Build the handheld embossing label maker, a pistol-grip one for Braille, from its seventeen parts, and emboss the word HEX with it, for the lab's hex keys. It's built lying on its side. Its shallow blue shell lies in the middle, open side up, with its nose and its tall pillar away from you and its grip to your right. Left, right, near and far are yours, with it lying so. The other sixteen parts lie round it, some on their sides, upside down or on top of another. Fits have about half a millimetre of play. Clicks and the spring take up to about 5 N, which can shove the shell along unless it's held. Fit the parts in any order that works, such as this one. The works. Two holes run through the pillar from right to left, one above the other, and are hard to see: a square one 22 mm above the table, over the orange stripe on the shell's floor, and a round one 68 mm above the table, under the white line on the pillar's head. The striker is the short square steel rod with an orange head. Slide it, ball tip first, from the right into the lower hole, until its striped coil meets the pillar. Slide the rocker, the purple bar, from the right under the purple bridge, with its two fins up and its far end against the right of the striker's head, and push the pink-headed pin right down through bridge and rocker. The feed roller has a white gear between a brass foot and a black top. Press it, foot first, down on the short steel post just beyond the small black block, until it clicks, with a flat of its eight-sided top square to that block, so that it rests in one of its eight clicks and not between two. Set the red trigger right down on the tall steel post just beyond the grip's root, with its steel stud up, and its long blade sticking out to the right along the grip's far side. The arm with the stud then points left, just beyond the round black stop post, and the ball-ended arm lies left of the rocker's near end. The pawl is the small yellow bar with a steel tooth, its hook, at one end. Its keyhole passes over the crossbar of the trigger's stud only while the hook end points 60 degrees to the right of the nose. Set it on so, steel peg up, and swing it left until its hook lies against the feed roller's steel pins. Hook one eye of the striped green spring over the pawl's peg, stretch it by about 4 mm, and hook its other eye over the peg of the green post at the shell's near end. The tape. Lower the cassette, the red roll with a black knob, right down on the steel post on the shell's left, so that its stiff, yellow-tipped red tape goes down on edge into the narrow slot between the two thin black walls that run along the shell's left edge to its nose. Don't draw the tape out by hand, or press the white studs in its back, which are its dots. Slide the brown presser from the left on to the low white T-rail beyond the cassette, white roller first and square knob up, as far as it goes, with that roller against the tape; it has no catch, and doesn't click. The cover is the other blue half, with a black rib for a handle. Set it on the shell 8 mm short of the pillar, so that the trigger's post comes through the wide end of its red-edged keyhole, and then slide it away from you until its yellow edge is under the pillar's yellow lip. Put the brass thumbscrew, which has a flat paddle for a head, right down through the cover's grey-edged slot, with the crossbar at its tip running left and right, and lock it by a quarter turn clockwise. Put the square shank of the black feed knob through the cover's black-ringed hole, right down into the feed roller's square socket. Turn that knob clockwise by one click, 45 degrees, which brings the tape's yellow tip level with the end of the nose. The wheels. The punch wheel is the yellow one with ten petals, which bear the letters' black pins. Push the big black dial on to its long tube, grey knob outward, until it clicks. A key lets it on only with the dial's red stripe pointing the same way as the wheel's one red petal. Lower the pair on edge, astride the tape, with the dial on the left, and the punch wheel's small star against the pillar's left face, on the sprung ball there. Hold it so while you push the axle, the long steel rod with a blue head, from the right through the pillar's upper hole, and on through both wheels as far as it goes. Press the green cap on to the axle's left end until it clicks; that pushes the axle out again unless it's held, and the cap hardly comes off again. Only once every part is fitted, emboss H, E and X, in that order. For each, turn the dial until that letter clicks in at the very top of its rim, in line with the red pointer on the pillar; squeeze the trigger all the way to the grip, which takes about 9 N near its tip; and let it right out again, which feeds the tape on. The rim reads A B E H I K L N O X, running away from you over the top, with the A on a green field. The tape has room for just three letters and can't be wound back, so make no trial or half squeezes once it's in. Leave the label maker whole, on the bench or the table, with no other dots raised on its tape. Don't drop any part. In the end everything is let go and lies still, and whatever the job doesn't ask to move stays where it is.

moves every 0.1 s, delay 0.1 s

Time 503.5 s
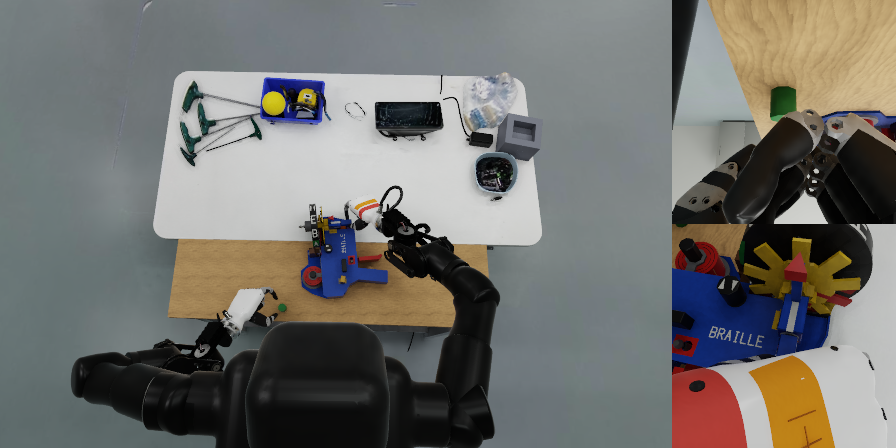C573 R514809343440576477469504595015e576726281 L464814282576565502497500600037e387735238

L505512500e508513485
L505510500e507512481
L504511492
L504508495
L503506500
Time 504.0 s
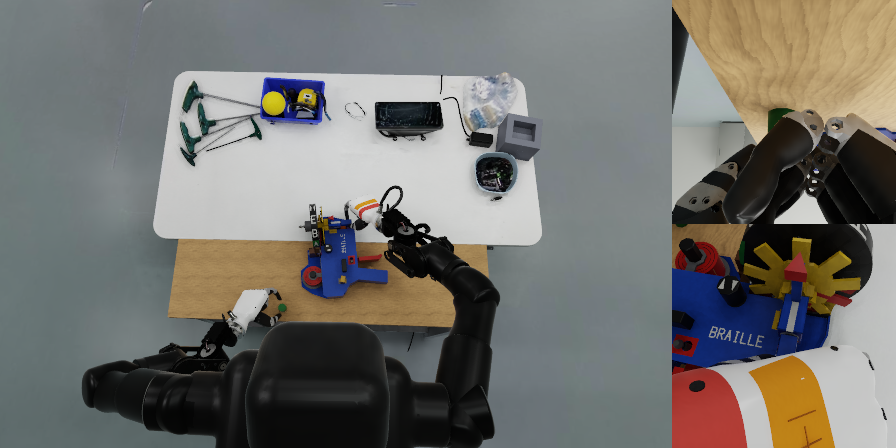C573 R514809343440576477469504595015e576726281 L465819283576564502497501600037e390740233

L502505500e506507486
L502504500e506507484
L503509492
L503505497
hold
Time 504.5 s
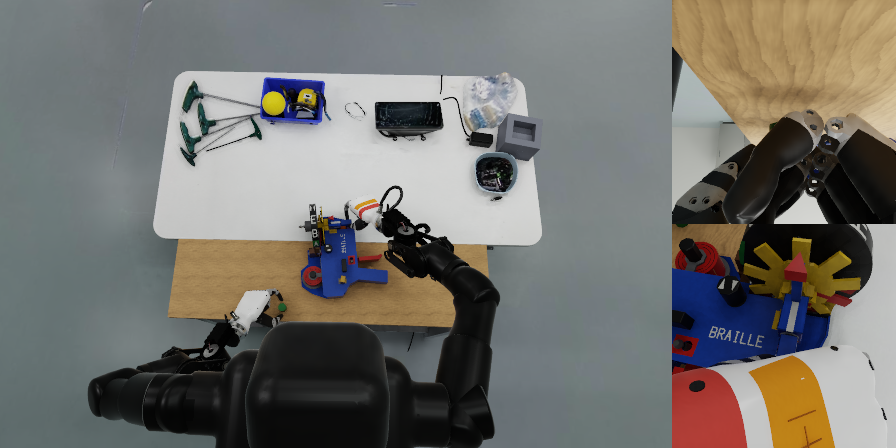C573 R514809343440576477469504595015e576726281 L466822282576564501497501600037e393743230

Le502502494
L500500501500500500467e501501494
L501501497499500500467
L500501499500500500485
L499501499500500500485
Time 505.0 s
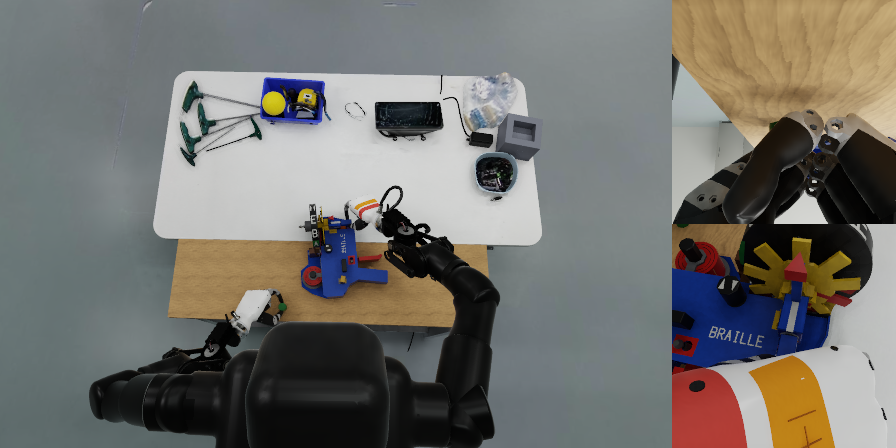C573 R514809343440576477469504595015e576726281 L467822283577564502497500600021e393743229

L499501500500500500485
hold
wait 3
L499491500
L499481500
L499476507497496497490
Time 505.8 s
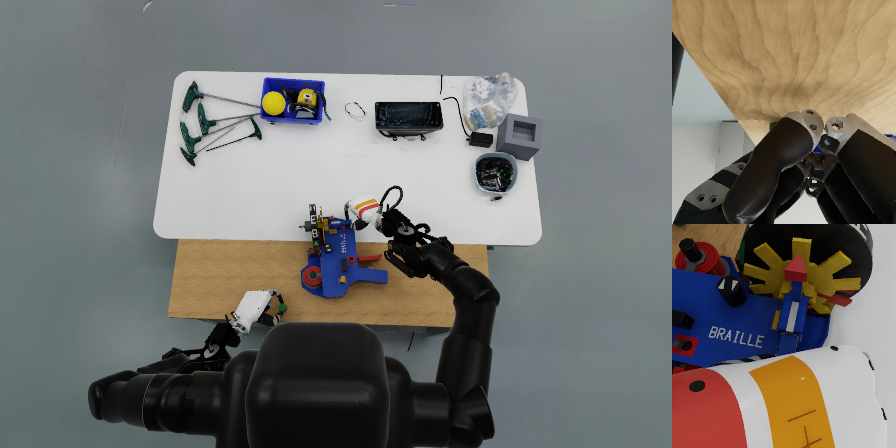C573 R514809343440576477469504595015e576726281 L467820282577564501497501600021e393743228

L498478512493492494490
L499485517492490492490e499499497
L500491520491489491490e503503498
L503495516489488490490
L503494518490488490490
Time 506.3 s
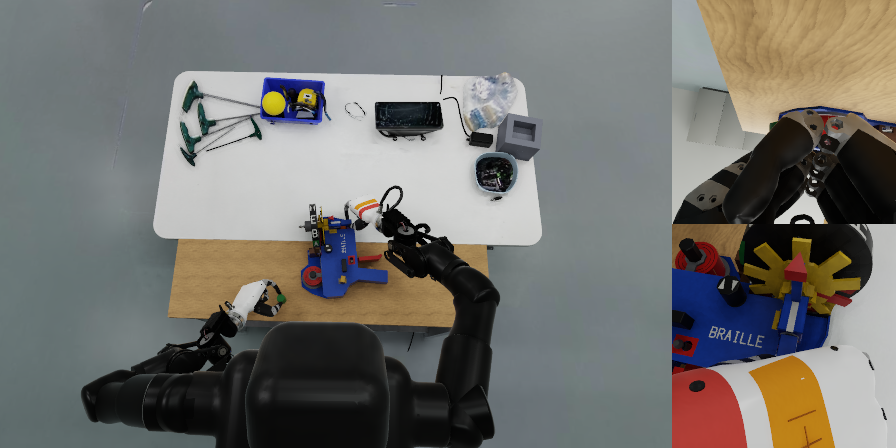C573 R514809343440576477469504595015e576726281 L467813288584554506482518597021e391741228

L503493521491488490490
L502494520490488490490
L501494520490488490490
L501494521491488490490
L502494521491488491490
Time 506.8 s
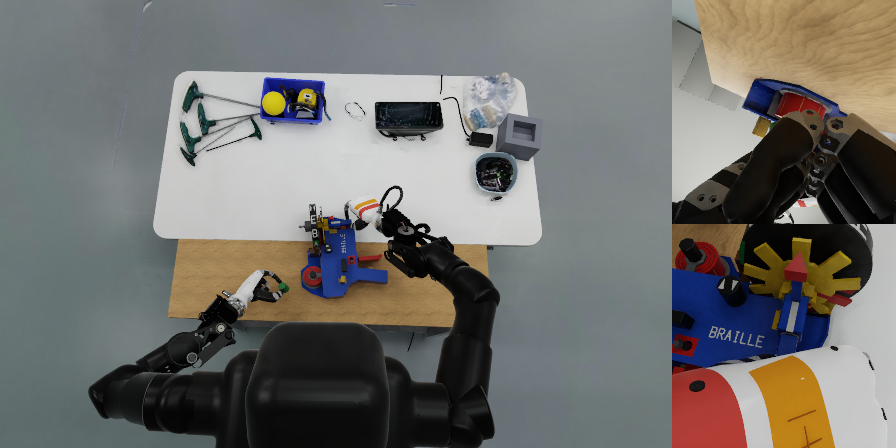C573 R514809343440576477469504595015e576726281 L468811297590540516466542584021e394744231

L502495520490488490490e503502515
L502494521490488490490e502501517
L498493525491488491490
L500493524491488491490
L502494520491488490490
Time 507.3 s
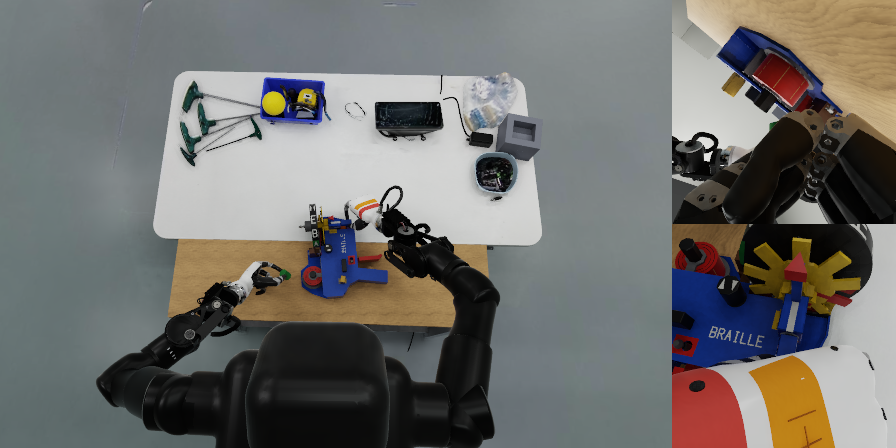C573 R514809343440576477469504595015e576726281 L469809306591529529459564565021e396745236

L502494521491488490490e501498518
L501495520490488490490e499495522
L496491527492487492490
L497492525491487491490
L501494521490488490490
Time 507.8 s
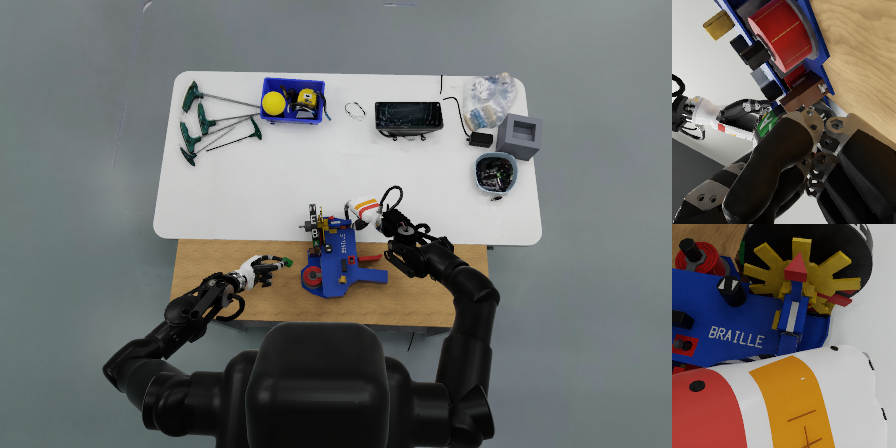C573 R514809343440576477469504595015e576726281 L469807315587521544460582540021e398746243

L502494521490488490490e502496519
L502494521490487490490e501493521
L496491527492487492490
L497492525492487491490
L501494521490488490490
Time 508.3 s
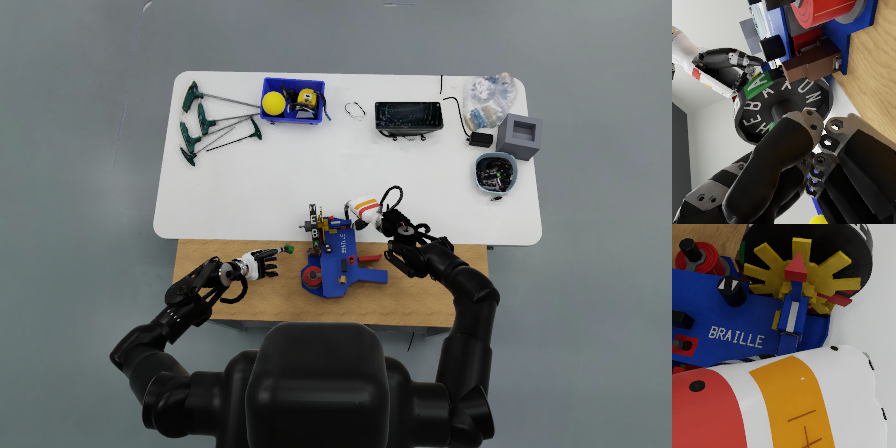C573 R514809343440576477469504595015e576726281 L470805324579517560470594514021e401745250

L502495520490488490490e504495518
L502494522490487490490e503492520
L496492526492487492490
L498492525491487491490
L502495520490488489490
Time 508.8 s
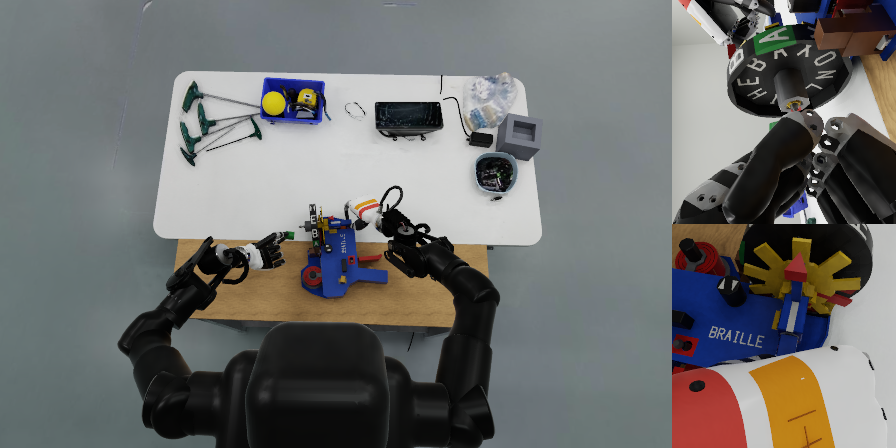C573 R514809343440576477469504595015e576726281 L470804333566517573486598489021e404745257

L502496520490488490490e507495516
L502498513494492494490e501491514
L497500513500496499490
L496505509500497499490
L499507506499497498490
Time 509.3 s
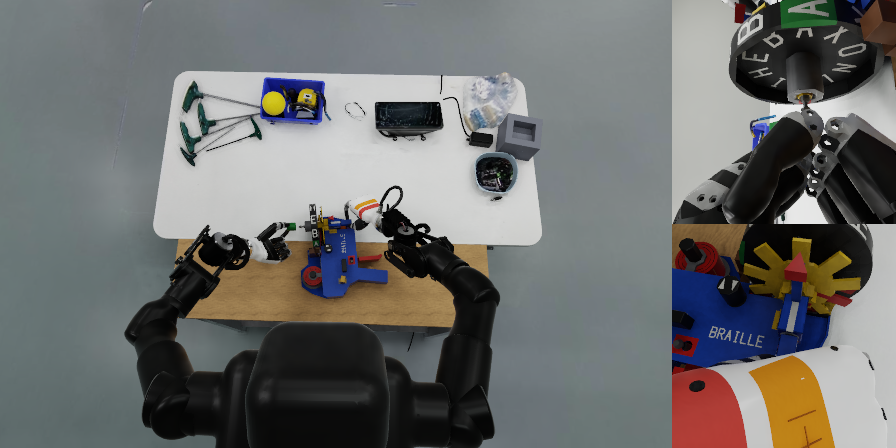C573 R514809343440576477469504595015e576726281 L471805339558520579500597475021e407743263

L501505505e501495508
L501501504e497491509
L496498509
L496500507
L498503503
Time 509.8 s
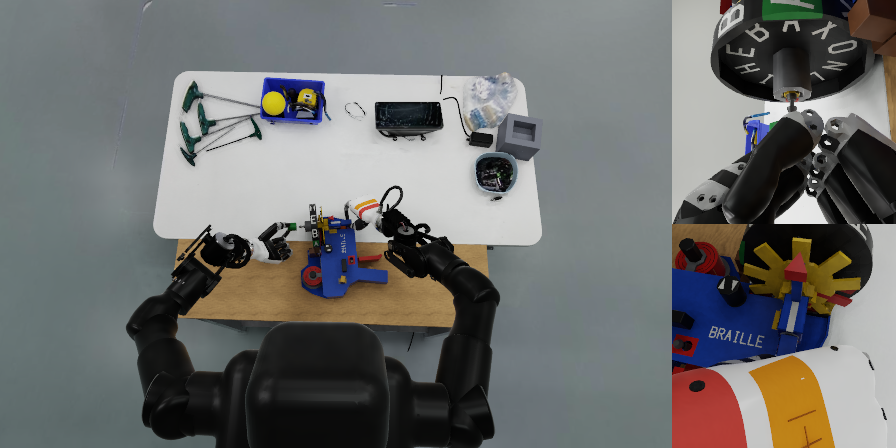C573 R514809343440576477469504595015e576726281 L471808340557521580502596474021e407742265

L501504502e500494507
L501503502e499493508
L496496509
L497496506
L498497503
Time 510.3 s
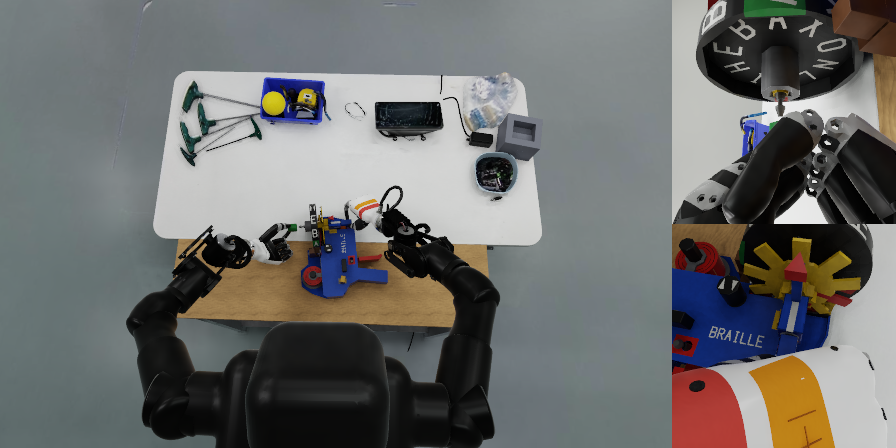C573 R514809343440576477469504595015e576726281 L471810340557521580502596474021e408740267

L499497503
L499497503
L500498503
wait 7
L500500498
L500500497
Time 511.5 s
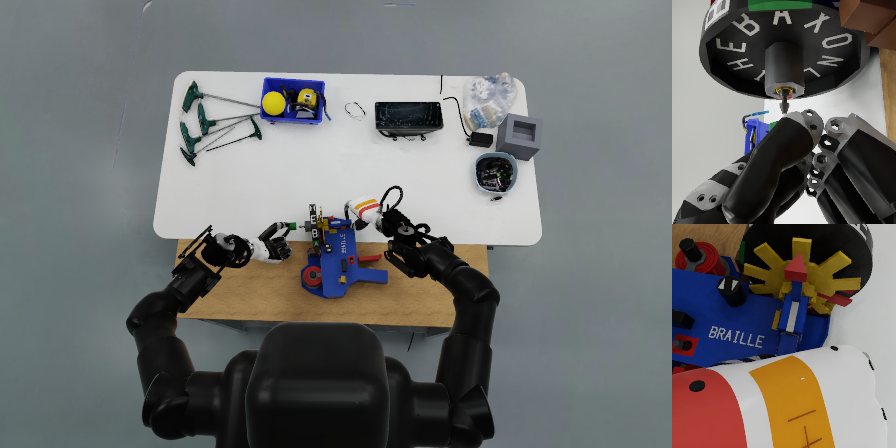C573 R514809343440576477469504595015e576726281 L471809341557519580502597475021e408740267

L502500497
L503502498
L504501499e500494507
L504501499e499492508
L501497503
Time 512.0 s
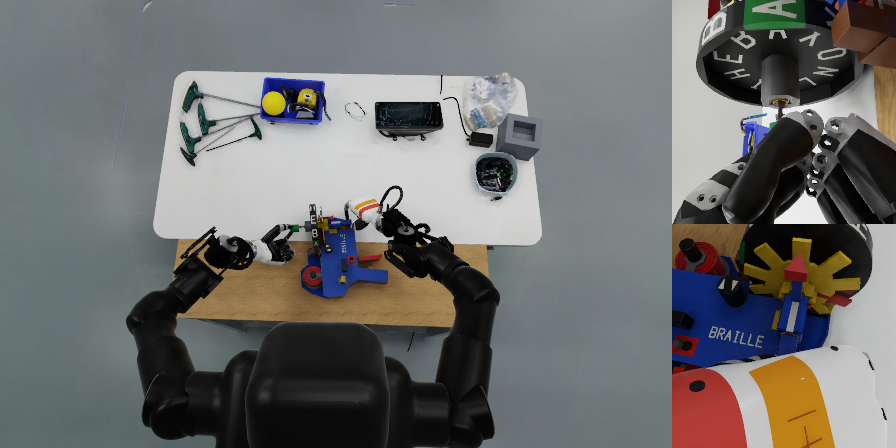C573 R514809343440576477469504595015e576726281 L473810340557520580502597474021e408740268

L501499502
L503501500
L506501500
L507500500
L505499501e501494507
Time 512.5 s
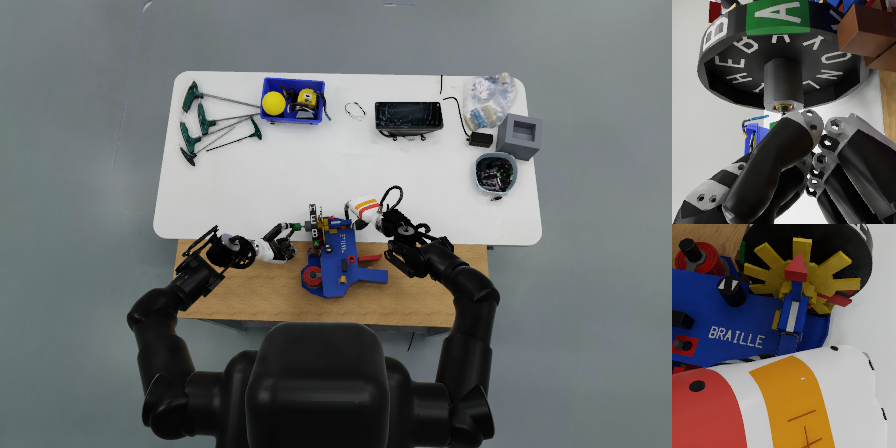C573 R514809344440576477470504595015e576726281 L474809340557520580502597475021e408739269

L506499500e501493508
L504499501
L504499501
L505500501
L504500500
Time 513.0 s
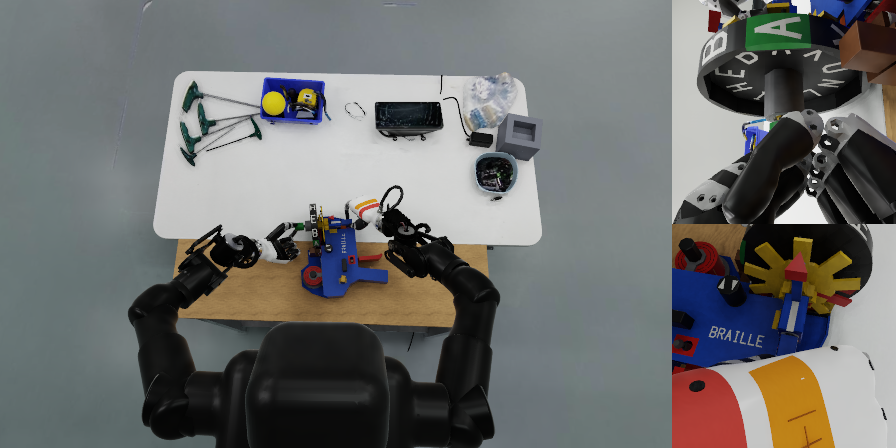C573 R514809344440577478470504595015e576726281 L476809340557520580502597475021e409737271

L504500500
L505500500
L507500500e503496506
L500500500
R498500499 L500500500500500500490
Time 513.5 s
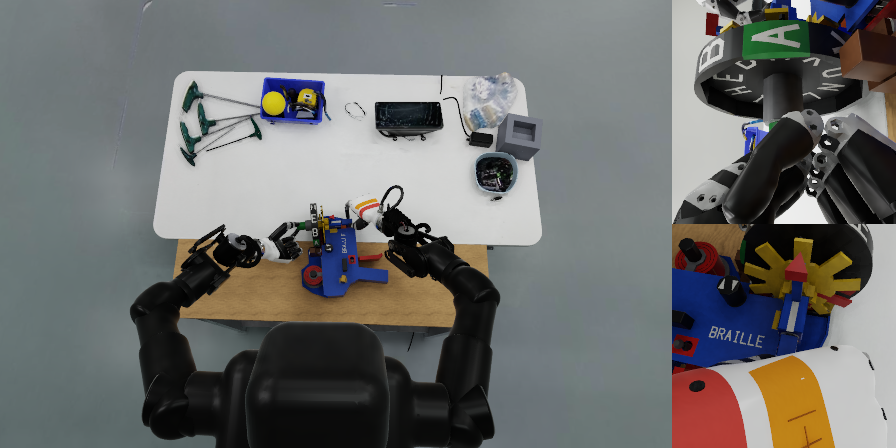C573 R514809344440577478470504595015e576726281 L477809341556520581502597475021e410737272

R498500499
R498500499
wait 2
L499501499
L499501499
L498502499
L497502499
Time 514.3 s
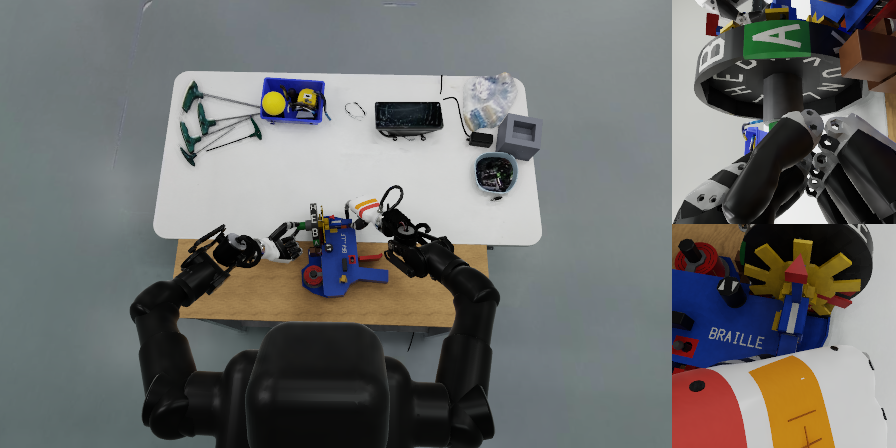C573 R514809344440577478470504595015e576726281 L477809341556520581502597475021e410736273

L496502499
L495503499
L496503499
L496503499
L496502499
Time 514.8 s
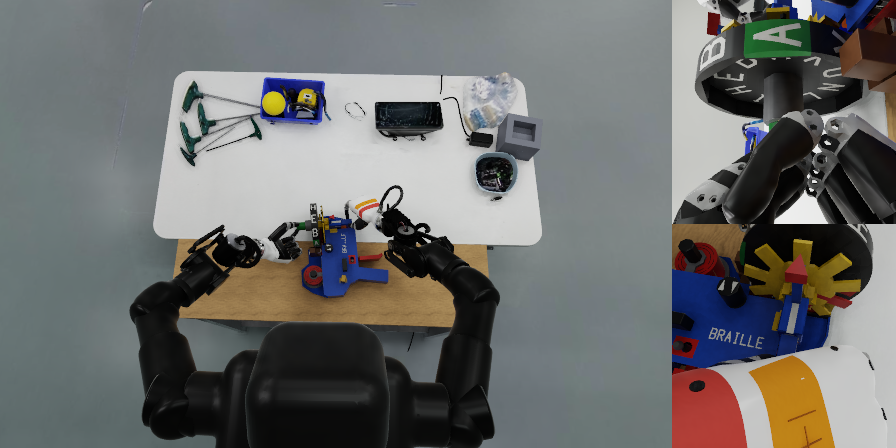C573 R514809344440577478470504595015e576726281 L477809341556519581503597475021e410737273

L496502499
L496503499
L497502499
L497502500
L497502500
L498501500
R500499500 L499501500
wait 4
R501500500500500501519 L500501500500500500521
R501500500500500501519 L500501500500500500521
R501499501500500500513 L499501500500500500516
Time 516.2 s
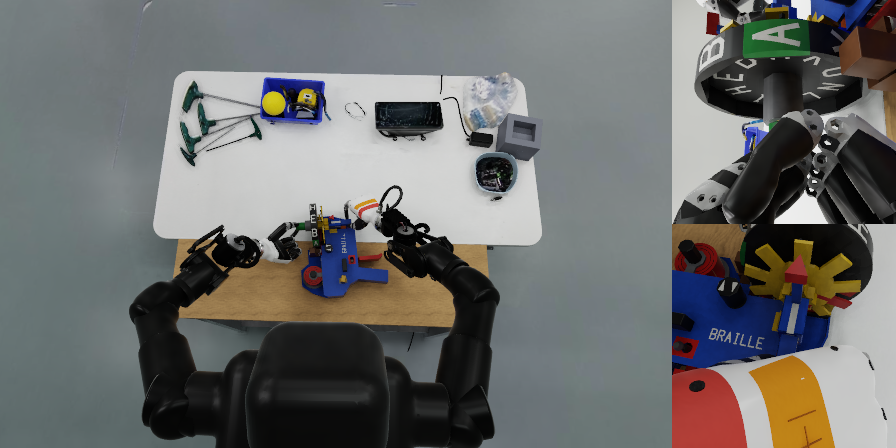C573 R513809343440576477469504595018e576726281 L477810341556520581503597475024e410736272

R502499503501501500505 L503498500
R502499503 L503498500
R502500502 L502498500
R502500502 L502498500
R507493503 L496496492
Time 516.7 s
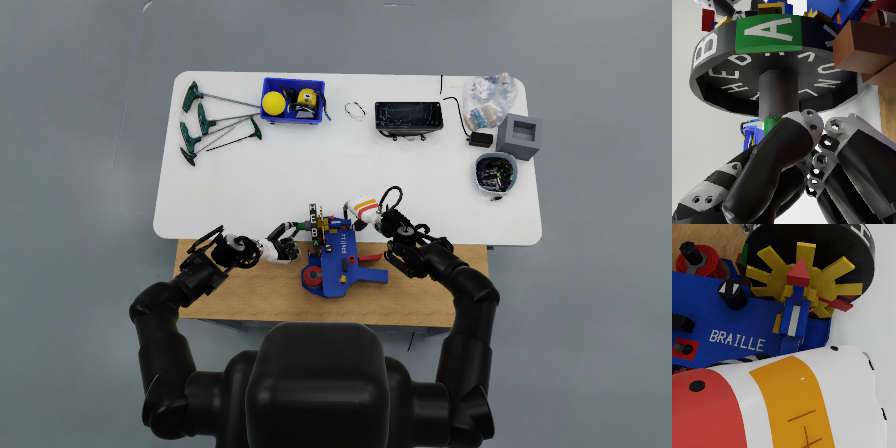C573 R513809343439576477469504595022e577726281 L476810341556520580502597475030e409736272

R511486504 L490495485
R517476499498499500540 L486489483502503503521
R520470493495497500540 L487480485504508506521
R522474484496497501540 L492479494506510507512
R519480477498498501536 L496481502507510507505
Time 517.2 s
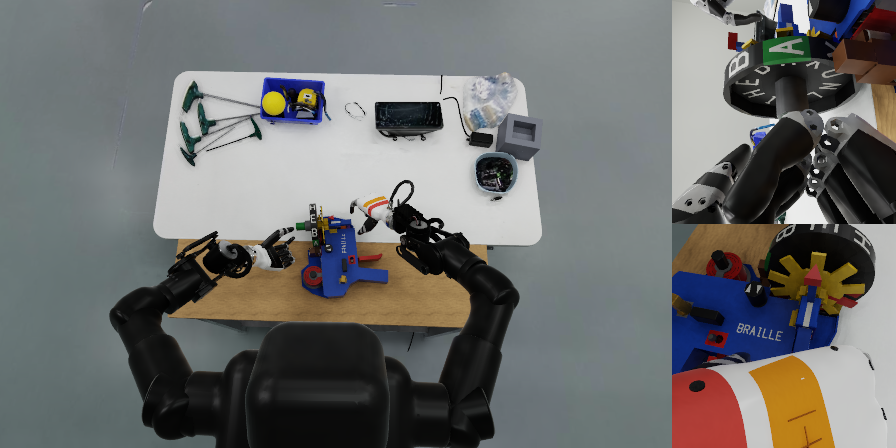C573 R520800341440575472467508594062e585719280 L473804334561519577497598479046e402732270

R517487474497499501525 L501484503506510506500
R518493473501502500509 L502486504506510506500e499481512
R519499470504504498500 L501487505507510506500e500480513
R518503468503504498500 L502484508508510505500
R516508470506507496500 L502486507508511506500
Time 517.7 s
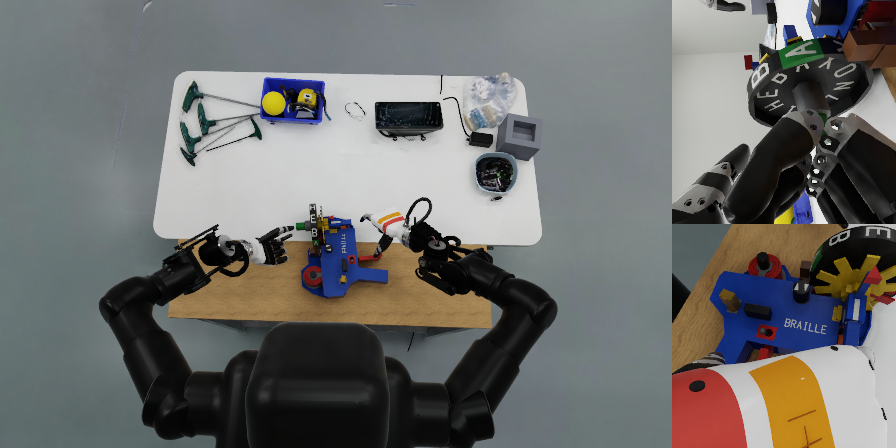C573 R528795327439575474468507595092e598713273 L473798334572519567483598491048e400724274

R516515470508510494500 L503488505508513508500
R509513475504507496500 L503490504506509505500
R508519481504507496500 L504491505506509505500
R509525483507509494500 L503494503507512507500
R504525480503506495500 L504492504506509505500
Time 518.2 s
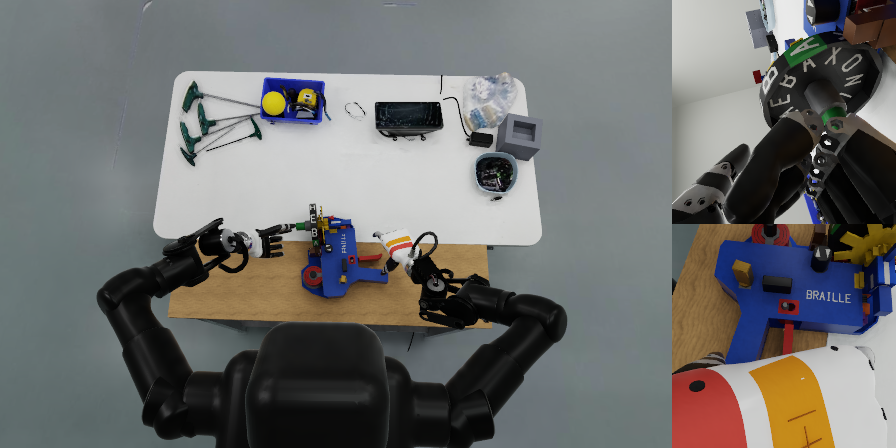C573 R535802317445583494483496598092e602716268 L474795335582521554471596507048e401719277

R500526486501504497500 L504493504506510506500e507484511
R501531491502504497500 L504495502508514508500e509482512
R501531492501502498500 L507489509511515508500
R499525495e497526486 L506492508510515508500
R499518499e500523483 L506495505509515508500
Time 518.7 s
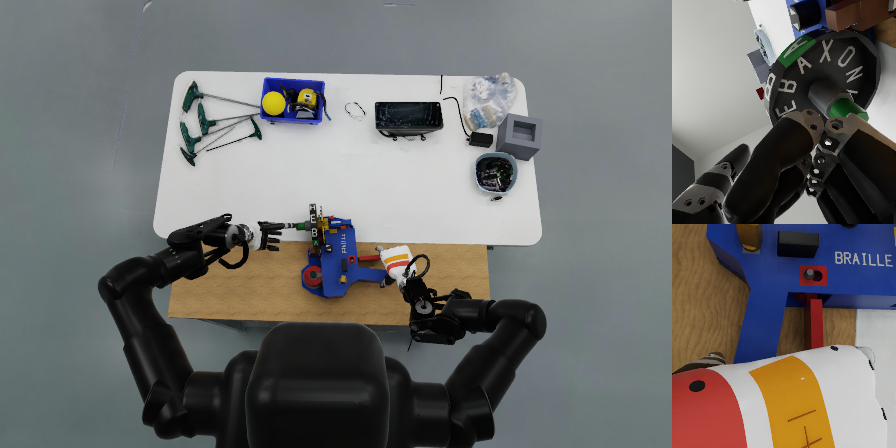C573 R537816312449586501489492599092e598727267 L475793336589526538463589527048e405712282

R500516497 L506496505509515509500
R499509498 L506497504509515509500e514485511
R498503499 L506497505509515509500e515485511
Re503508489 L508494508510515508500
Re504509487 L507497506510515508500
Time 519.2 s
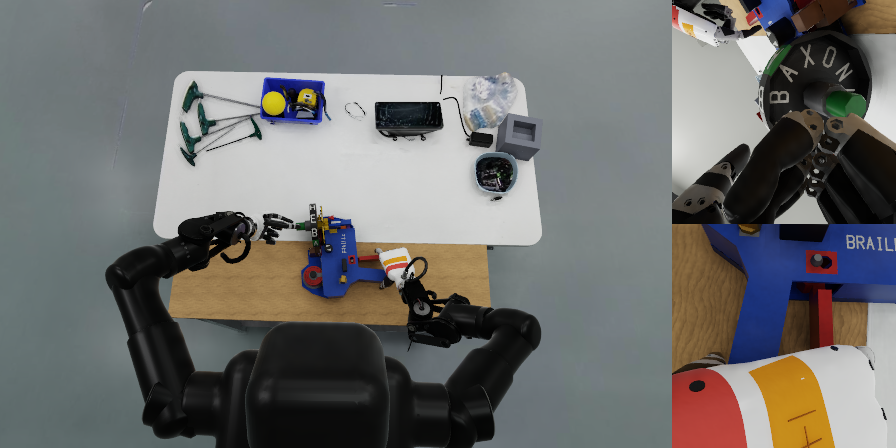C573 R536820312450586501489493599092e597733263 L477793337591536519459576550048e410707286

R502502498 L506500504509515509500
R501501499 L506500504509515509500
R501499501 L507499505509516508500
R501499501e503507489 L507500504509516508500
Re503508487 L506501505509515509500e517491507
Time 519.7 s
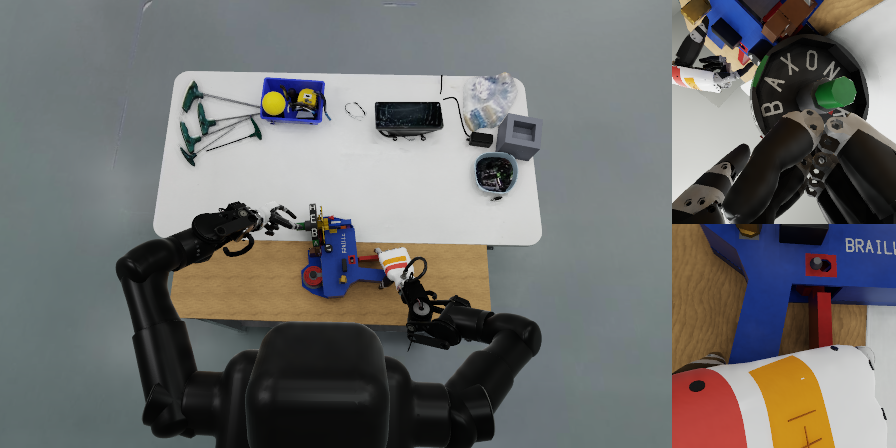C573 R536820312449586501489493599092e598734260 L478794339587549501465560572048e416704289

R500501498 L507502504509515509500e518491507
L509500505510516508500
L508501504509515508500
L506503504509515509500
Re501506490 L506503504509516509500
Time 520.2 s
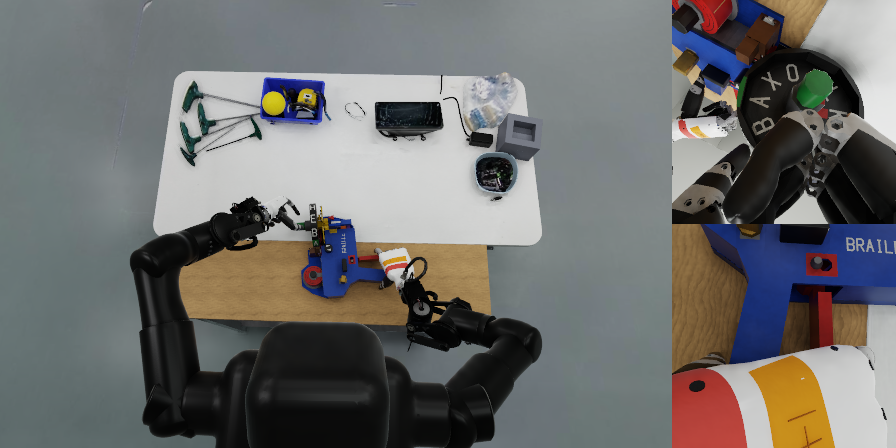C573 R536820312449586501489493599092e599736258 L479796341576563488478543588048e423701292

Re501507490 L507505502507512507500
L507507502505508505500
L505507501504506503500
L503506500502504502500
L502506499
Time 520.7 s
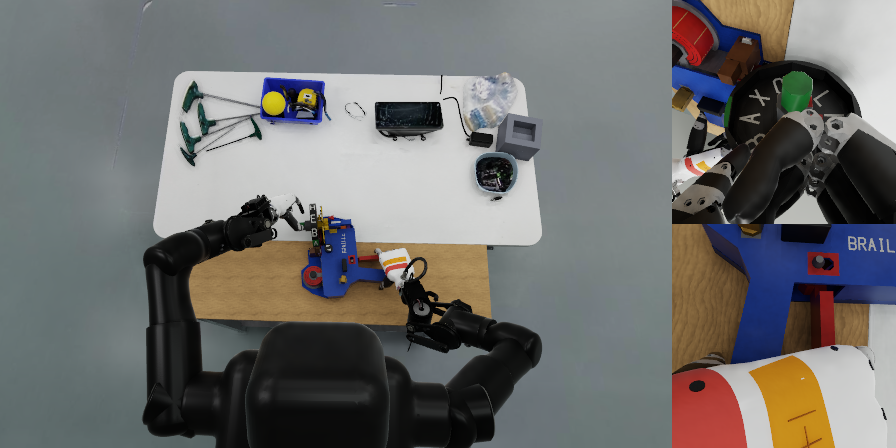C573 R536821312449586500489493599092e599738255 L481799342567572483490532594048e428702293

Re501506491 L503506499
Re501506490 L502507499
L502507499
L502506499
L501504499
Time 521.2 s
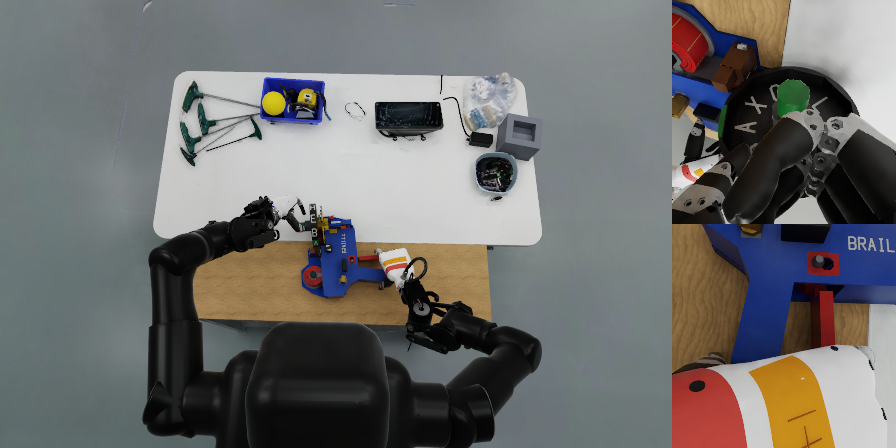C573 R536821312449586500489493599092e599739253 L482802342567572482490532594048e430704293

hold
hold
hold
hold
hold
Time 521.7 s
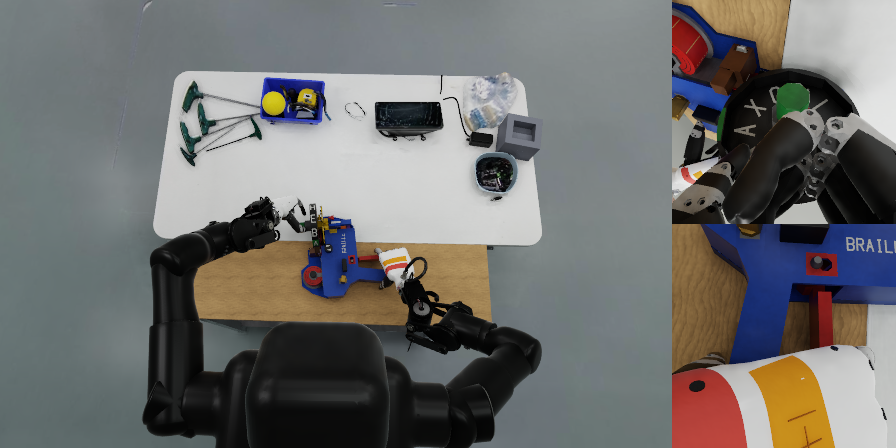C573 R536820312449586501489493599092e599739253 L482802341567572482490532594048e430705293

hold
L502506499
L503510499
L503510498
L503508498
L503507499
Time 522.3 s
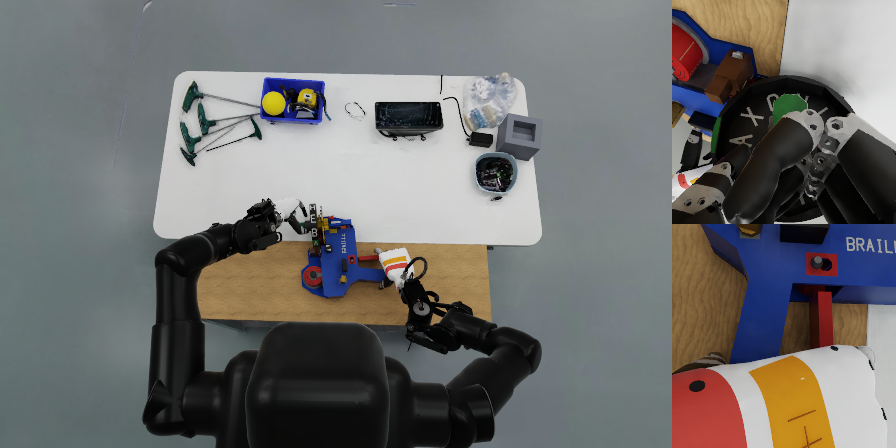C573 R536820312449586501489493599092e599739253 L483806341566573482491532594048e432707293

L502507499
L502506499
L502506499501501500500
L502506500
L501505499
